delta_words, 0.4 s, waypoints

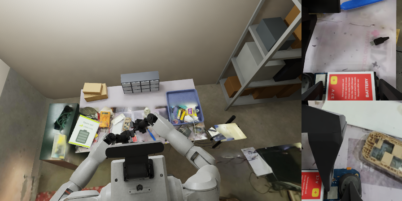R -157 1299 437, -70 70 -17, -25 -1 97, 0. L -156 1306 375, 68 70 19, 26 2 -97, 65. Camera 1325, -2 88 47, 100 2 0

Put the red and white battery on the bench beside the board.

R right 3 down 8 near 1 cw 1 tipright 1 L down 2 close 20
